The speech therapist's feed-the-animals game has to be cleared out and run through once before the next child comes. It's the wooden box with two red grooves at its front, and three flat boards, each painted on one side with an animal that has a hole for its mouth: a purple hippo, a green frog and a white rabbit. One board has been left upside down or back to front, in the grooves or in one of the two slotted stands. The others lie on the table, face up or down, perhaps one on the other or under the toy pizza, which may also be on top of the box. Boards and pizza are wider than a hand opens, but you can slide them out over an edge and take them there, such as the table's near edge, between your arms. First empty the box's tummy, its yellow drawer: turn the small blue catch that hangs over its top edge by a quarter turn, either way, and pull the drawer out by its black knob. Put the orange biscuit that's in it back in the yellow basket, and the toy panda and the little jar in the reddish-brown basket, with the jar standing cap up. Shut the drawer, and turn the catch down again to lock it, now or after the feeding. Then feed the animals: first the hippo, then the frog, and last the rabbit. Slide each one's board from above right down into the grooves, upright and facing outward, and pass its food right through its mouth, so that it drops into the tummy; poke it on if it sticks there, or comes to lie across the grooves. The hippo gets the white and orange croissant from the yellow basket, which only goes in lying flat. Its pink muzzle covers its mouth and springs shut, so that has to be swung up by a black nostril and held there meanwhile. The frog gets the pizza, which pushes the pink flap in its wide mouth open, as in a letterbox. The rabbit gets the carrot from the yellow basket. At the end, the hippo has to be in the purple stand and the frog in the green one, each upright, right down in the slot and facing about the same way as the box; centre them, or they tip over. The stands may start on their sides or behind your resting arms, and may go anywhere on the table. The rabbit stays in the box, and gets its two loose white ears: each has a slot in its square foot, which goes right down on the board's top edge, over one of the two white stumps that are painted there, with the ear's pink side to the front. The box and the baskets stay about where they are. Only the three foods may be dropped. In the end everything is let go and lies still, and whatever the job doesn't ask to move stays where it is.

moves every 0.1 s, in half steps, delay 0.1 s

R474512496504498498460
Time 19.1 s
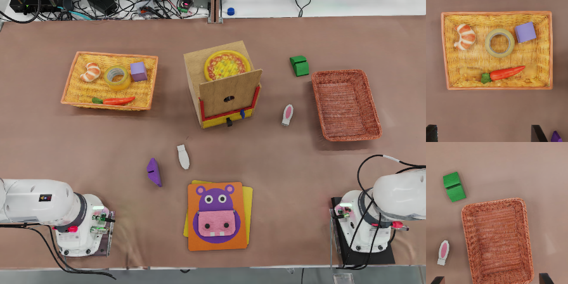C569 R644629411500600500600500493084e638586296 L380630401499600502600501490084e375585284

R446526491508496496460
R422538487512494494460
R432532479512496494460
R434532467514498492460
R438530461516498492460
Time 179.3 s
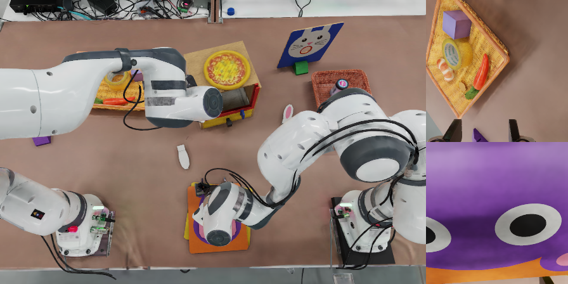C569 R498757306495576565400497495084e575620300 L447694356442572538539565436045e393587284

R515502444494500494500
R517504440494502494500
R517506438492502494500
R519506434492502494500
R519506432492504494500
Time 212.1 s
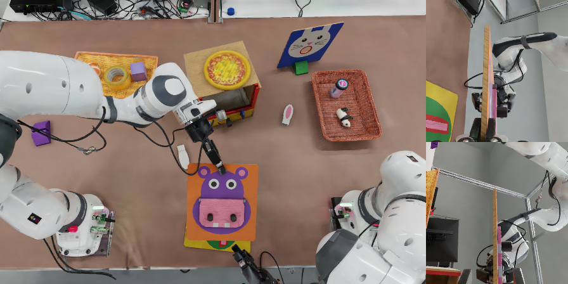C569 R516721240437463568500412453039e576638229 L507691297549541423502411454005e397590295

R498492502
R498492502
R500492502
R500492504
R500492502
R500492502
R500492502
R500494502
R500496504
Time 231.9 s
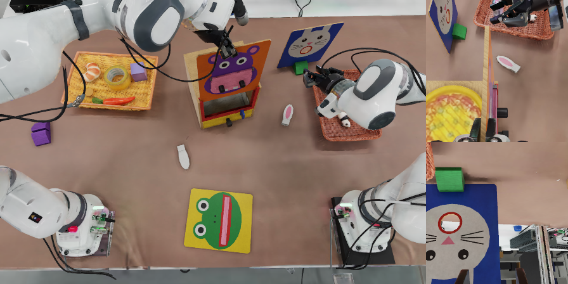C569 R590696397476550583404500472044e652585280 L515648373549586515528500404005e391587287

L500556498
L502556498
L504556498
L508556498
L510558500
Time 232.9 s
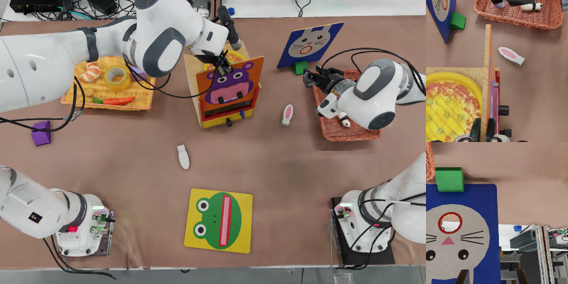C569 R590696396476550583404500472044e652585280 L513666373550585516529501404005e391587288

L514562500
L514556500
L514550500
L514542498
L514540498
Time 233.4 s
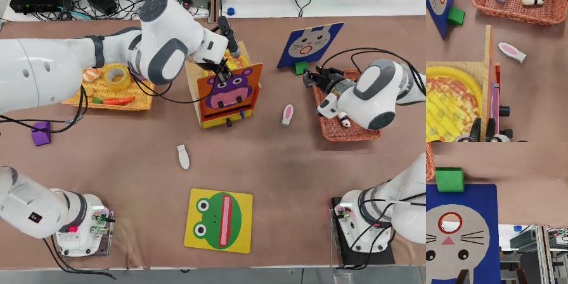C569 R590696396476550583404500472044e652585280 L513674373550585516529501404005e393588290

L514540500
L514538500
L514538500
L512540500
L512538500
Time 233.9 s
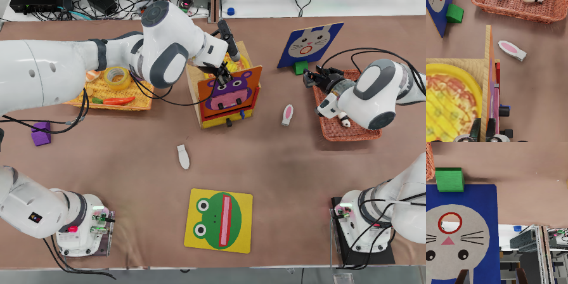C569 R590696396476550583404500472044e652585280 L513677373550585516529501404005e393588291

L512532500
L512528500
L512524500
L512522500
L512520500
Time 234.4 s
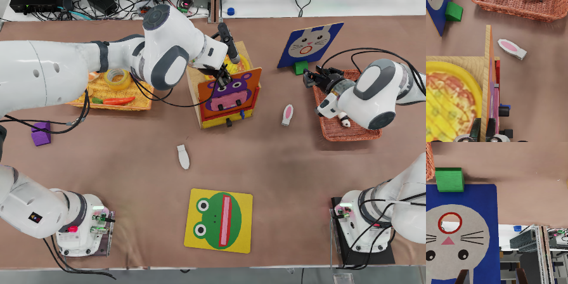C569 R590696396476550583404500472044e652585280 L513679373549586515529501404005e394589292

L512512500
L512502500
L508500500
L506500500
L506500500
L506500500
L506500500
L506500500
L506500500
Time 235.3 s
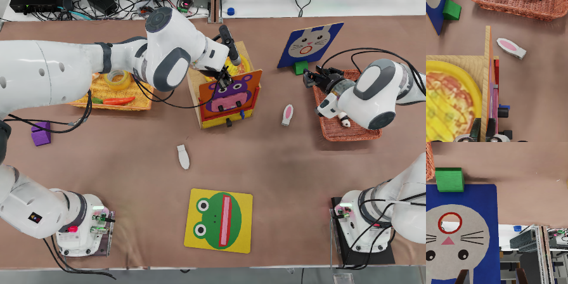C569 R590696396476550583404500472044e652585280 L514681373550586515528500404005e395589293

L506500500
L506500500
L506500500
L506500500
L504500500
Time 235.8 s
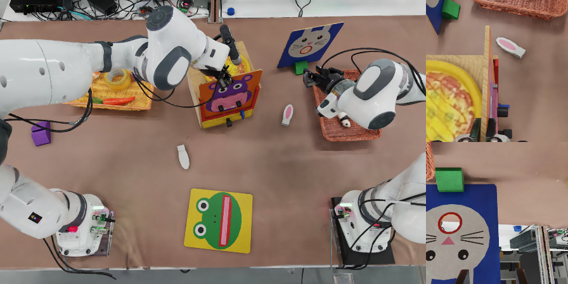C569 R590696396476550583404500472044e652585280 L514681373549586514528500404005e395589294

L504500500
R478508484506500500500 L504500500500500500525
R454518467514500502500 L504500500500500500525
R435526453520500506500 L504500500500500500525
R447526455516502506500 L498500502502500500515
R445530449518502508500 L492498504
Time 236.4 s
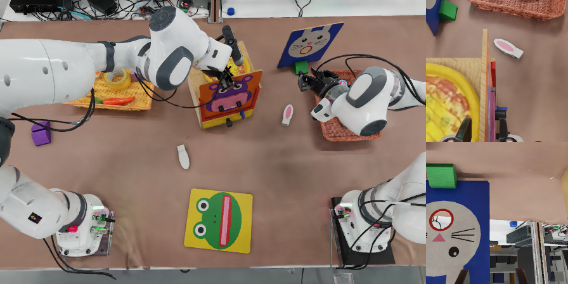C569 R582698392475544586404502471044e649585281 L516681372550586513527500404030e396590295

R445526451520502508500 L488494504
R435526445524502510500 L488494502
R451522453518502510500 L488494502
R447524451520500510500 L490494500
R447522453522502510500 L490494498
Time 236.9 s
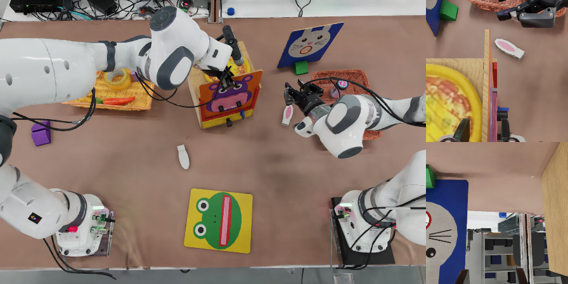C569 R572702385474535590404502471044e641584284 L516681373550586514527500404030e396590295

R437524447524502512500 L490496496
R451520455518500510500 L488496496
R447524453520498510500 L476476492
R447520455522500510500 L464458488
R437518451526500512500 L454440481
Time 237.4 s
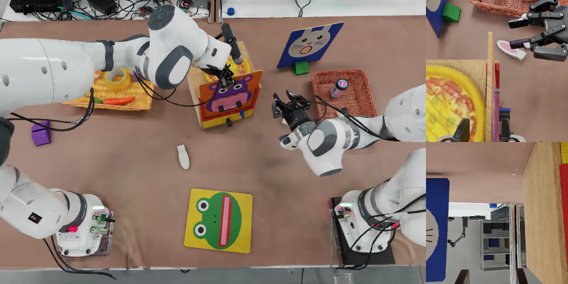C569 R561707376474523594404502472044e624586286 L515679374550585516528502404030e395589293

R446514461520498510500 L462452480
R440518461520498510500 L454458487494498502540
R438516463522500510500 L448468499494494502540
R429514457526500512500 L440470513492490504540
R442510465522498510500 L454480509492492504532
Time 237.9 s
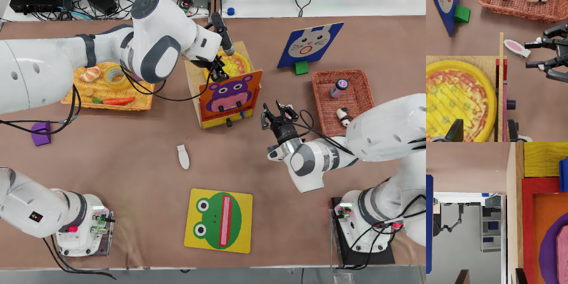C569 R551711368474512596404503473044e606591286 L506669375548586519530504405053e390587287

R440514463522498512500 L450488519492490504521
R440514465524498512500 L446498531492486506509
R432510459528498514500 L437506545492480508500
R444504465524498512500 L450506535492484508500
R442508461524498512500 L448508537492484508500
